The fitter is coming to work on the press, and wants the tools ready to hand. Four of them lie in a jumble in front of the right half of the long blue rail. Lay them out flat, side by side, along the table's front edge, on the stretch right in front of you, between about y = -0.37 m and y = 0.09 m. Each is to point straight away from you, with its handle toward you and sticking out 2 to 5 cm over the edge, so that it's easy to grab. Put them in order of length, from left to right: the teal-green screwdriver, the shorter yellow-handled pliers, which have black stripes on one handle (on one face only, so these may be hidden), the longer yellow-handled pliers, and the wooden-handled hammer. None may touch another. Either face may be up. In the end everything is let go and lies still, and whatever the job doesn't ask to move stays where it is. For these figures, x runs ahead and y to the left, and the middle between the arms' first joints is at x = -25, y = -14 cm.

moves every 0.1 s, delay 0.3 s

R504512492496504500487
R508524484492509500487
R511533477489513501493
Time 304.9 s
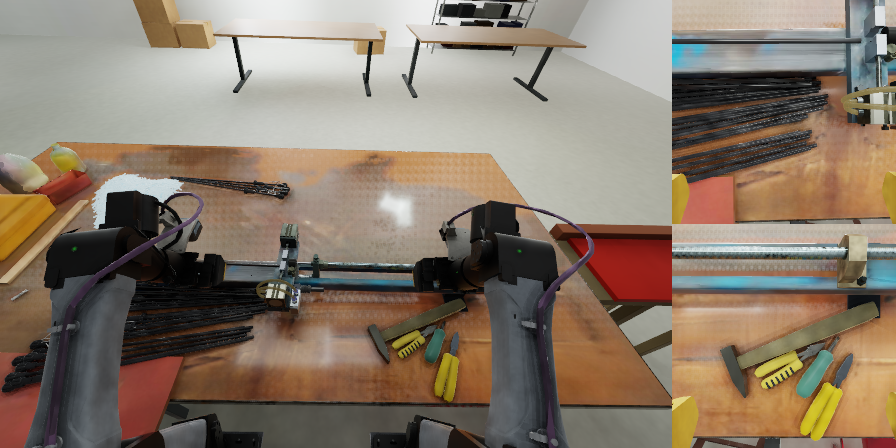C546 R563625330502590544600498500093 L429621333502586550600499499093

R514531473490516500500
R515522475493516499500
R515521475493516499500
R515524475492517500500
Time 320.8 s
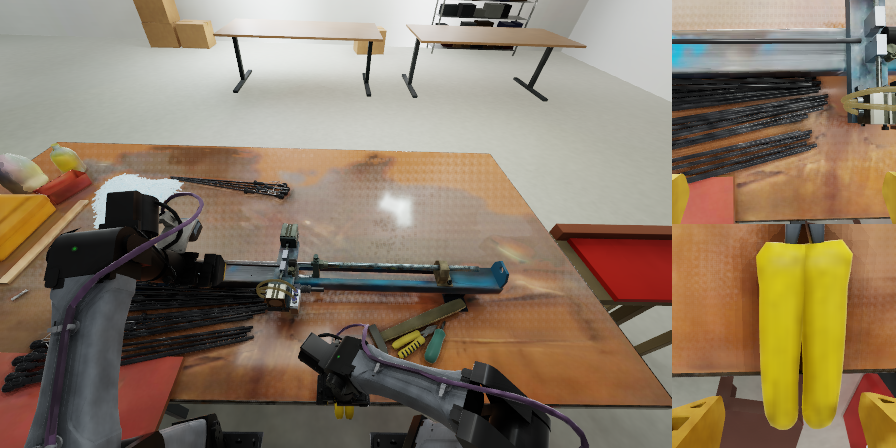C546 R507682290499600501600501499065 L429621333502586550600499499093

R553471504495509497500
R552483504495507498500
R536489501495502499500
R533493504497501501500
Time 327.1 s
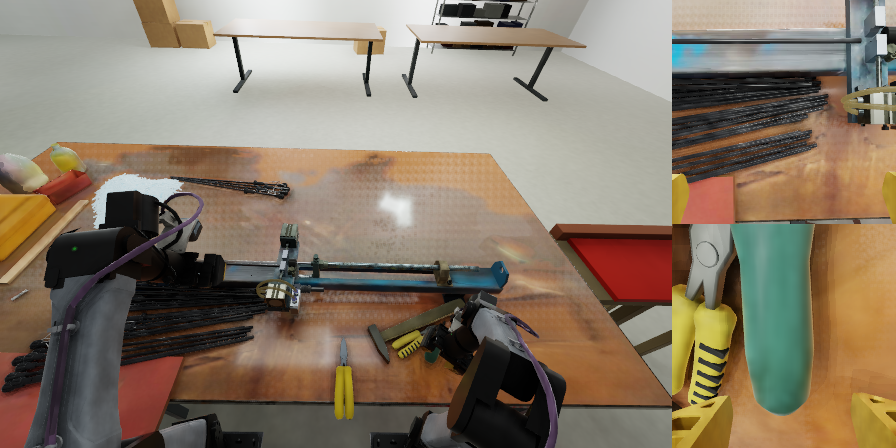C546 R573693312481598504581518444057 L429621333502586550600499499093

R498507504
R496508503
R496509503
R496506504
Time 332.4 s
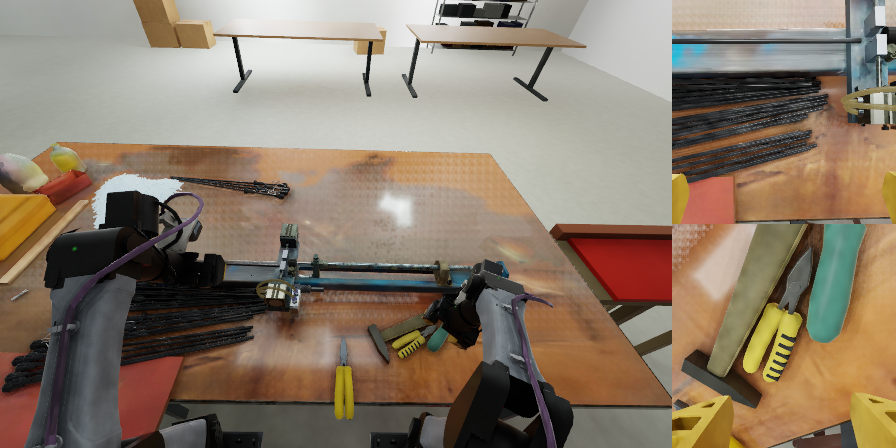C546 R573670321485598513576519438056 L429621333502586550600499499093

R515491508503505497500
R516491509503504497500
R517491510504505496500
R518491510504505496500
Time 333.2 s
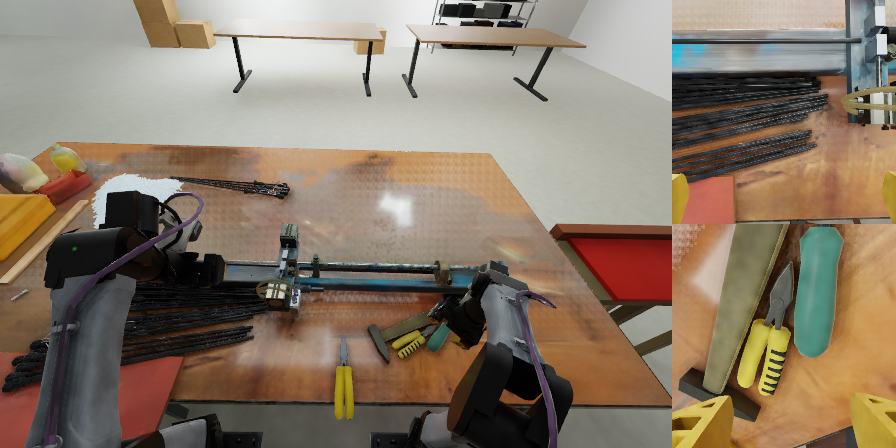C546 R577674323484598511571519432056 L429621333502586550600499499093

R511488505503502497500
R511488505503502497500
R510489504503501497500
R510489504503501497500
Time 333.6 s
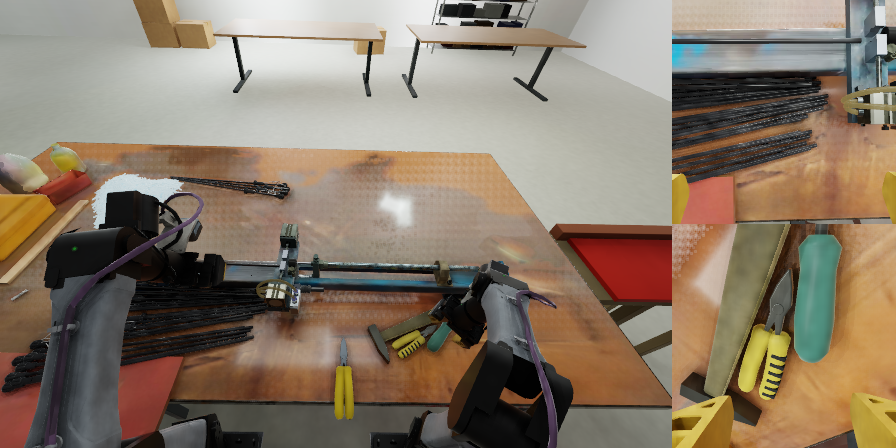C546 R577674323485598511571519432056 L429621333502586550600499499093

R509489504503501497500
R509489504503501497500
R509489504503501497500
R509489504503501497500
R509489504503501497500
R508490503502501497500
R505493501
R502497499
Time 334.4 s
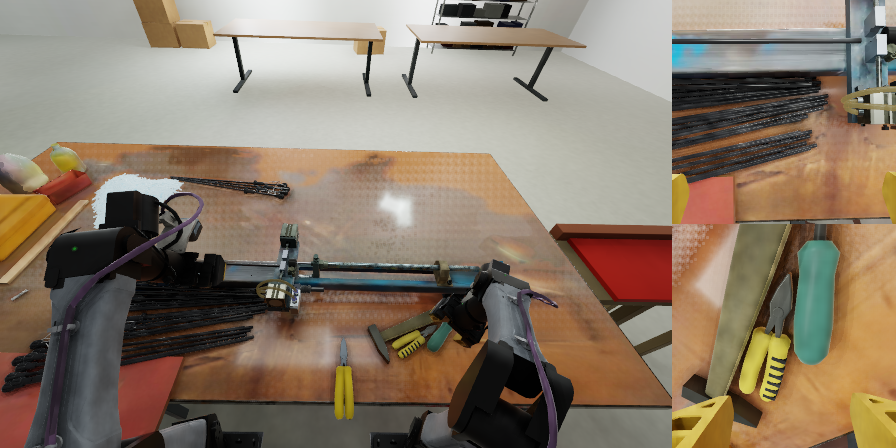C546 R579672324486598513570519432056 L429621333502586550600499499093

R501498497
R501498497
R501498497
R501498497
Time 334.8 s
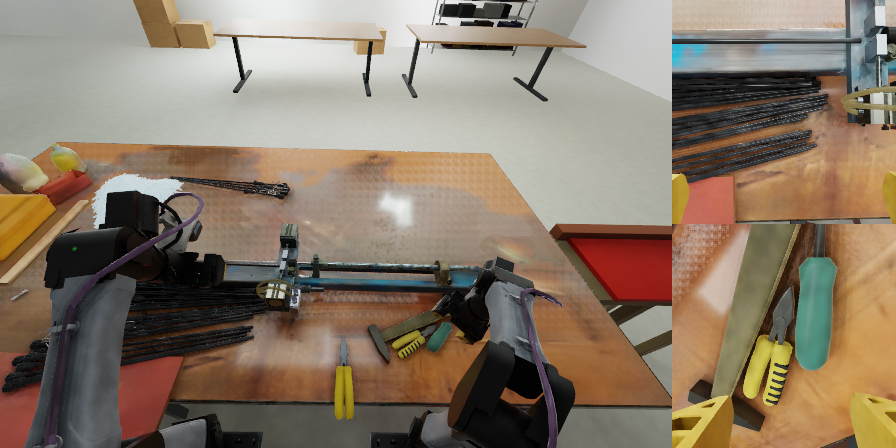C546 R580671325486598514570520432056 L429621333502586550600499499093

R501498497
R501498497
R501498497
R501499497
R500499498
R500499498
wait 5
R502511498
R503522497500501500500
R503537497499501500500
R503546497499501500500
R504546500499501500500
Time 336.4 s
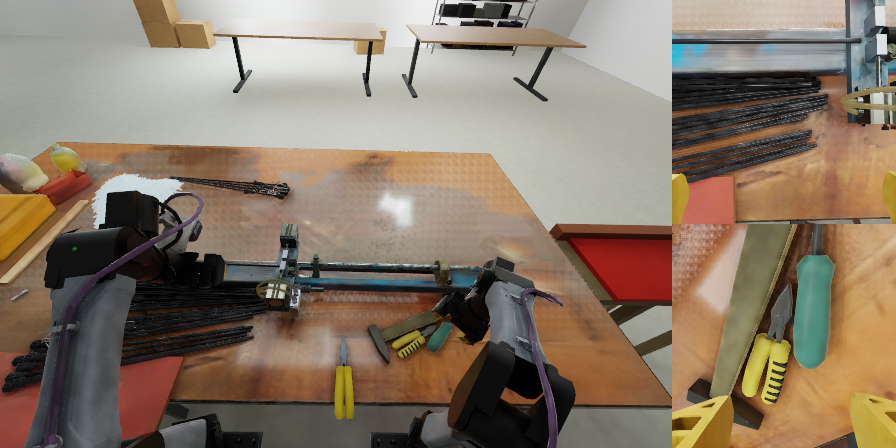C546 R580673324486598513570519431056 L429621333502586550600499499093

R505536503
R504532506
R502529506
R500531504
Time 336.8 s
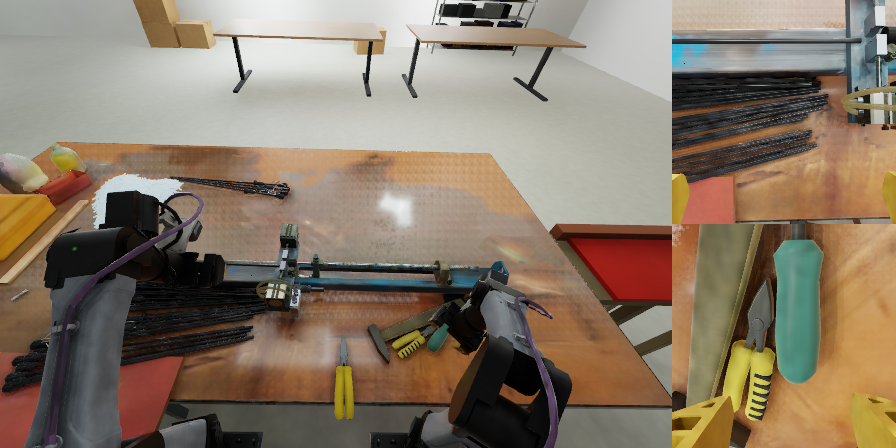C546 R580683322486598511569518430056 L429621333502586550600499499093

R498530502
R498526502
R498520502
R498519502
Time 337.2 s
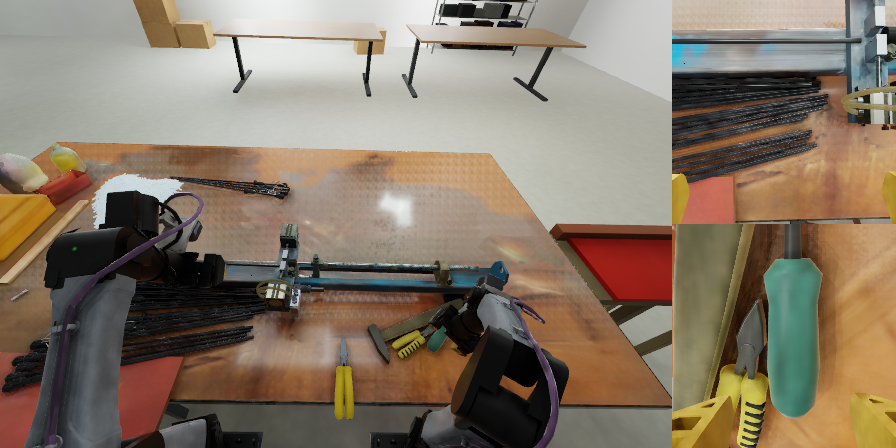C546 R581689323487598513569518430056 L429621333502586550600499499093

R496520501
R495523499
R494523499
R494521499
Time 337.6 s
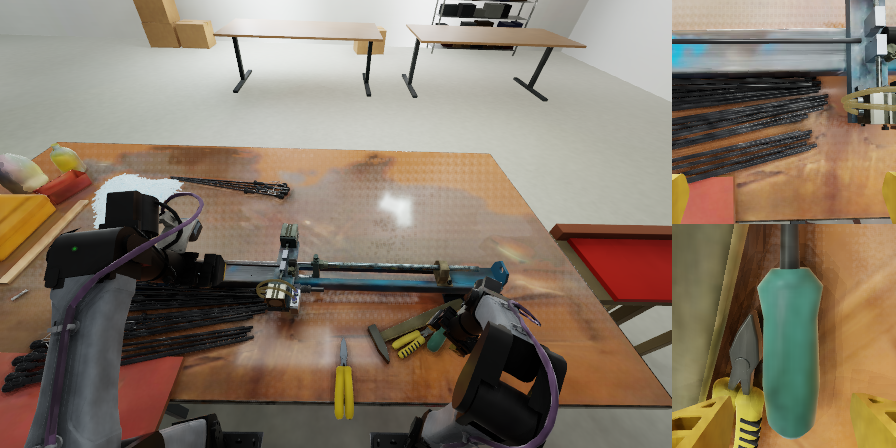C546 R581691324487598514569519430056 L429621333502586550600499499093

R495517499
R495515499
R494514498
R494514498
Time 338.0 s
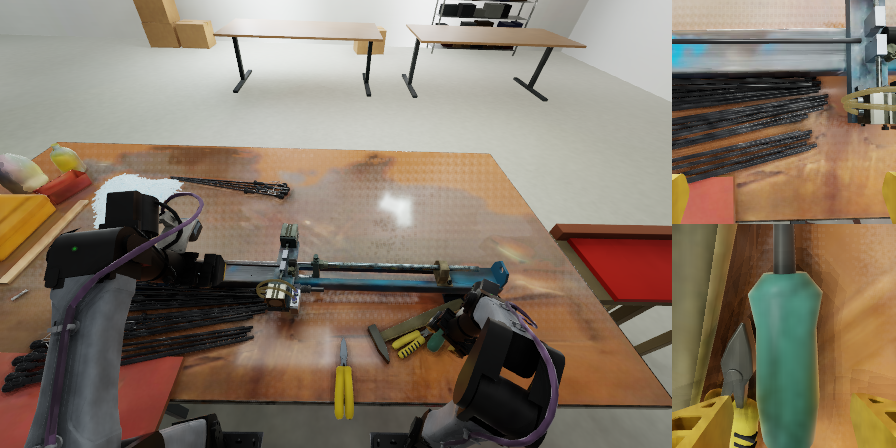C546 R581693324487598514569519430056 L429621333502586550600499499093

R494514497
R493514497498500502500
R493514497498500502500
R493514497498500502500
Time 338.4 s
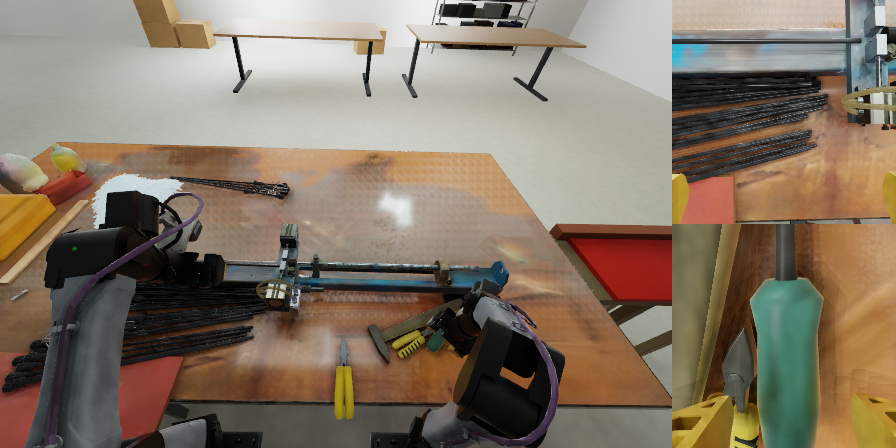C546 R582693325488598514569519430056 L429621333502586550600499499093

R493514497497500502500
R493514497497500502500
R494511497
R496508498
R496508498
R496508498
R496508498
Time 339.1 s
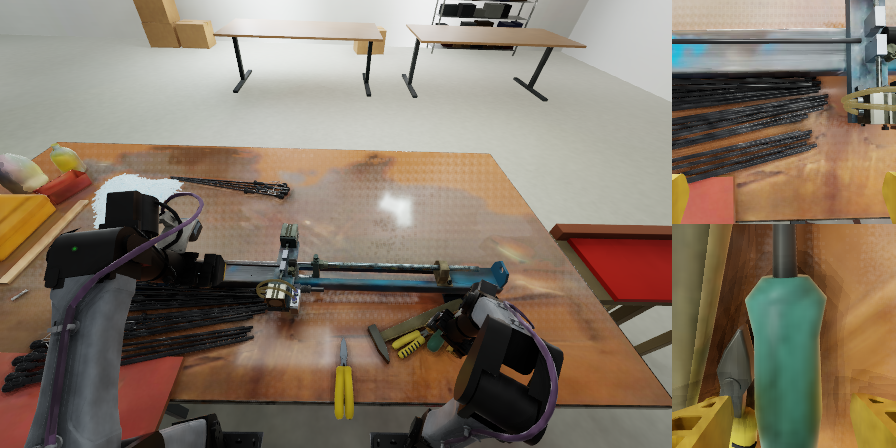C546 R581695325487598513569518430056 L429621333502586550600499499093

R496508498
R496508498
R496508498
R496507498
R498504499
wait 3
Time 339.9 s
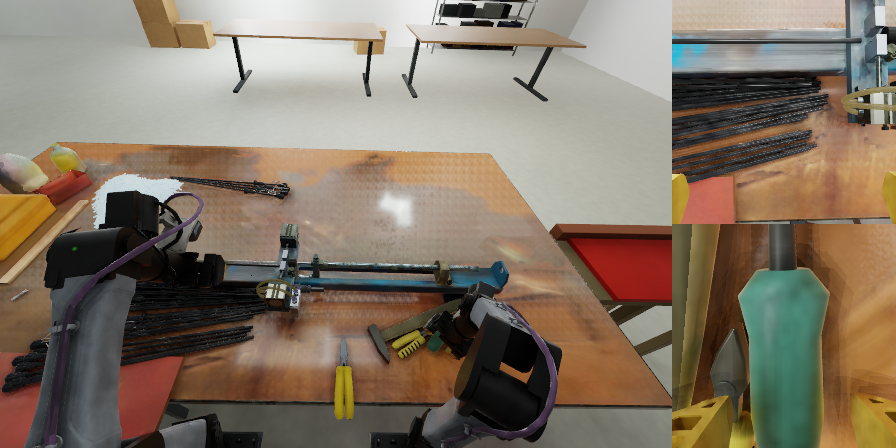C546 R580696324486598512568518429056 L429621333502586550600499499093

hold
R499502500500500500460
R499503501500500500460
R499503500500500500463
R499503500500500500467
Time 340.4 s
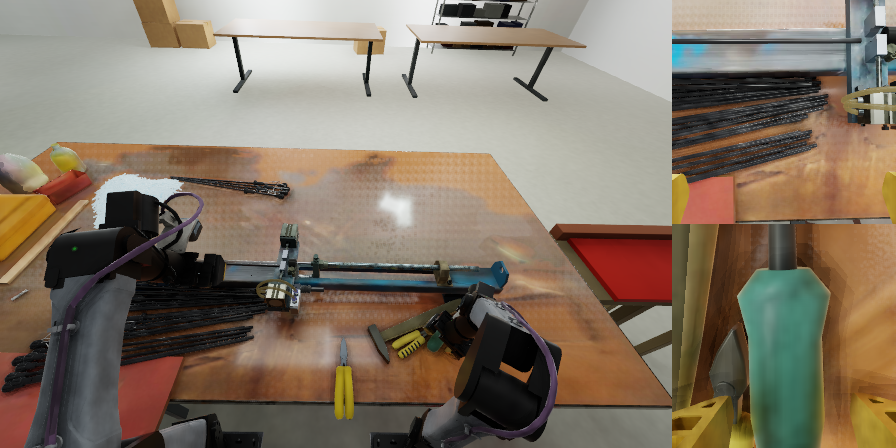C546 R580697324486598512568518429036 L429621333502586550600499499093

R498503499500500500467
R498503498500500500467
R498503498
R498503499
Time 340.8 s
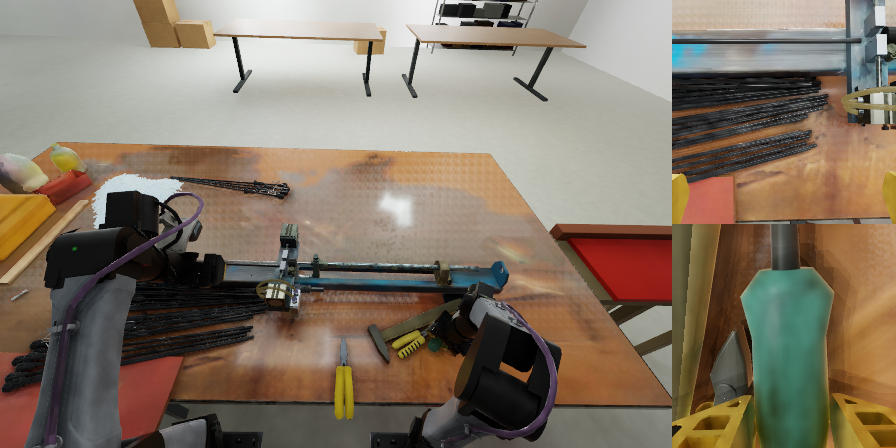C546 R580696324486598512568518429034 L429621333502586550600499499093

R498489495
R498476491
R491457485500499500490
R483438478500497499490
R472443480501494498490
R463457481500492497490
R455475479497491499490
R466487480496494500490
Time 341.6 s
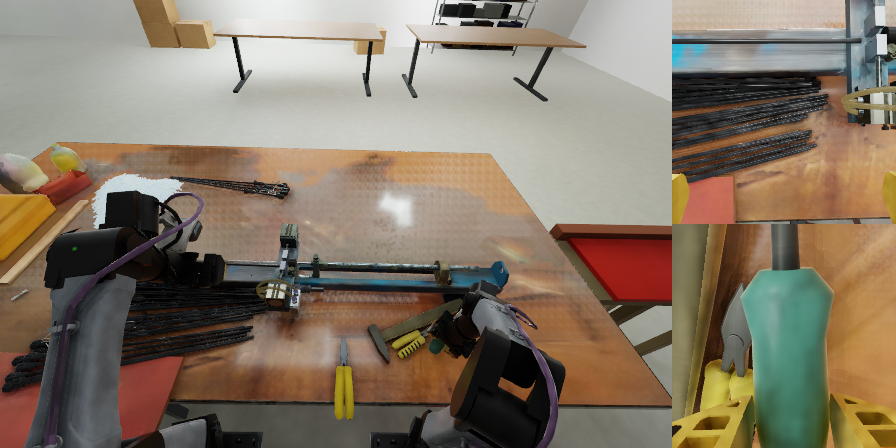C546 R575684320488598513571518432034 L429621333502586550600499499093

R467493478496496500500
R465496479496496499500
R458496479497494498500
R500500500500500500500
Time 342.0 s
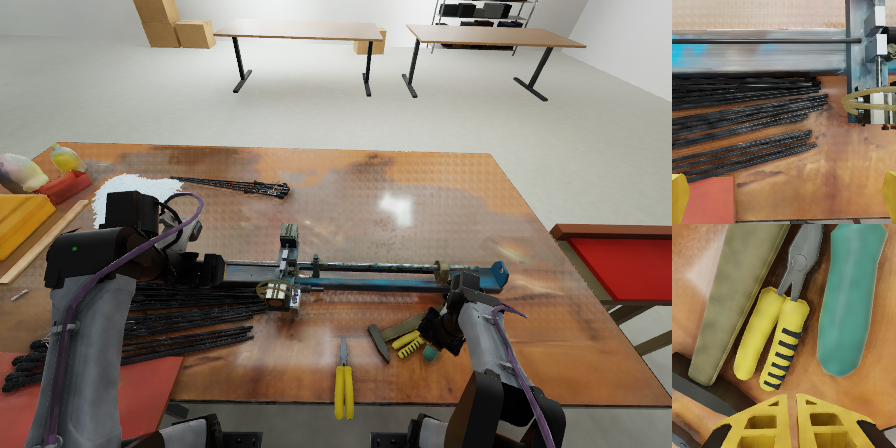C546 R565680317488599511577516439000 L429621333502586550600499499093

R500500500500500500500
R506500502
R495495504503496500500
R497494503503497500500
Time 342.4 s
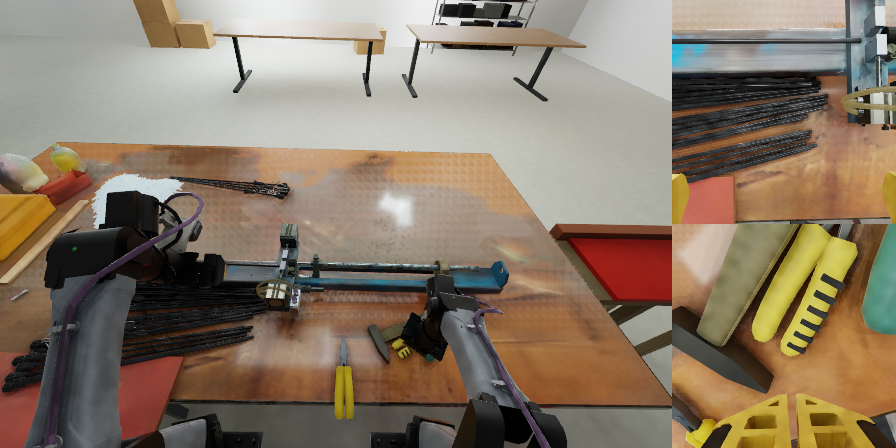C546 R558682314488599506579513440000 L429621333502586550600499499093

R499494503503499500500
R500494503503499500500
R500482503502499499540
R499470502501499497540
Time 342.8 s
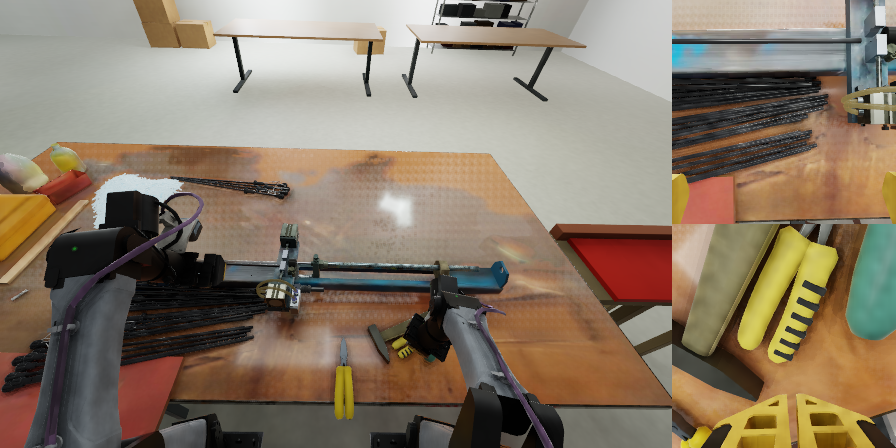C546 R557682314488599506580513442007 L429621333502586550600499499093

R498451505500499495540
R497438505497499492536
R494445511494501491529
R490460514491502491512
R489477514488503492500
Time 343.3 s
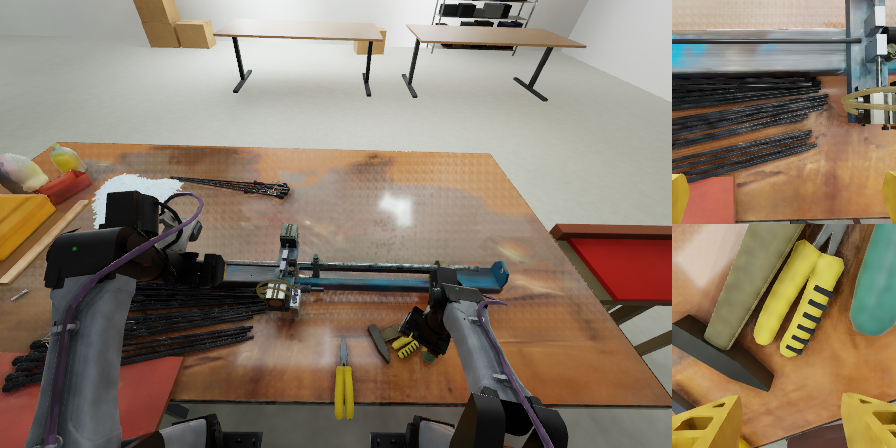C546 R556671319492599509582512444064 L429621333502586550600499499093

R495486505491483492500
R502489497495463493500
R505491491498445494500
R504491492499433495500
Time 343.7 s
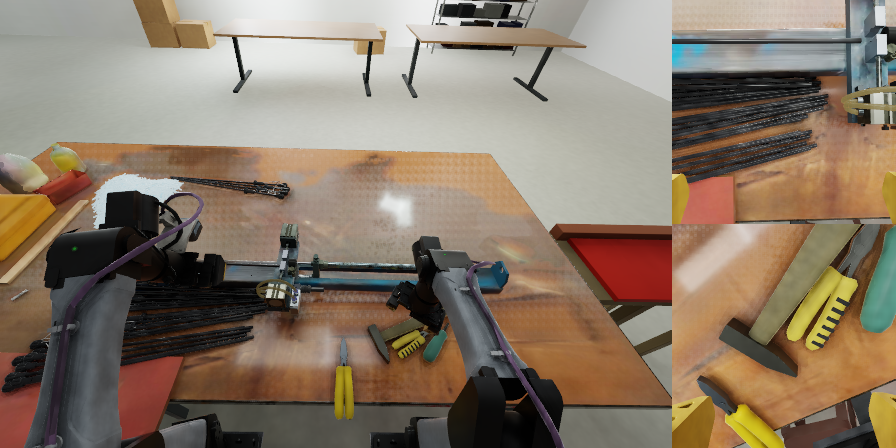C546 R552662327499600502587501451076 L429621333502586550600499499093

R503491494500427496500
R503491495500424496500
R502491495500423497500
R502491495500422497500
